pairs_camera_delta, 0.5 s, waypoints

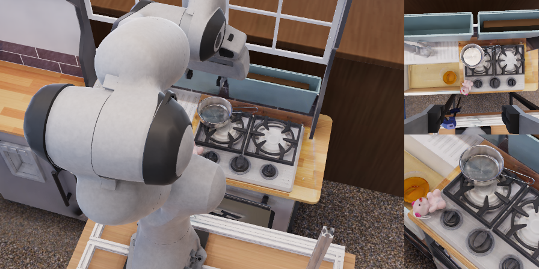R 5 -132 1231, 1 60 80, 95 25 -19, 63. Camera 1194, 0 -58 -81

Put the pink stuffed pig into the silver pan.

position x=-39 y=+144 z=+138 rotation rx=-6.5 ry=+8.2 rz=+11.9 grip=+2
